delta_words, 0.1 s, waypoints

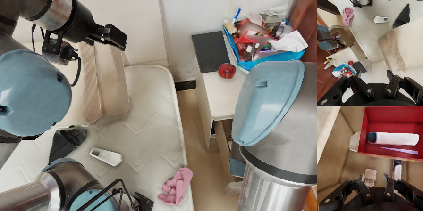R 230 883 313, 19 97 15, 26 9 -96, 68. L -183 338 398, 15 88 44, -94 -1 35, 87. Camera 752, -14 85 51, 99 16 0

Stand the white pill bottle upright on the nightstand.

R left 5 down 7 away 3 tipaway 1 cw 3 open 1
